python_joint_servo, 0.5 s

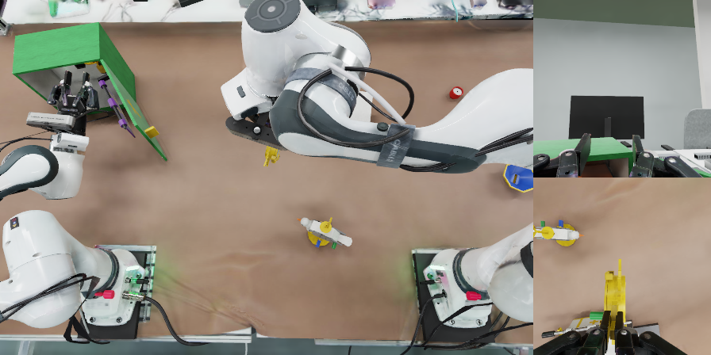R joints 45 11 20 -87 -7 98 -93, 293 24 397, 2 -1 -100, 35 94 0, 6. L joints 119 69 -77 -159 -131 130 -138, 528 583 293, 96 -10 27, -11 -99 -1, 45. Camera -38 26 1051, 32 2 -95, 0 -100 -2
right.servo_j([0.792, 0.187, 0.349, -1.517, -0.118, 1.709, -1.625])
right.gripper.move(0.006)
left.servo_j([2.075, 1.210, -1.350, -2.769, -2.288, 2.271, -2.409])
left.gripper.move(0.045)

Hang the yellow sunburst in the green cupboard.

right.servo_j([0.796, 0.268, 0.358, -1.409, -0.142, 1.669, -1.782])
right.gripper.move(0.000)
left.servo_j([2.063, 1.189, -1.542, -2.793, -2.456, 2.361, -2.378])
left.gripper.move(0.032)
